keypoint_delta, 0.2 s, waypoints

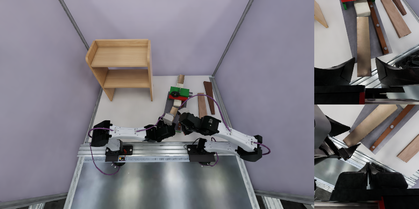R 160 767 275, -31 85 43, 87 8 48, 0. L 65 823 323, 41 53 74, 89 -4 -46, 66. Camera 964, -1 85 52, 100 1 0

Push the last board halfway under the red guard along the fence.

R486517479478494492477498492 L477485543520507455559506479
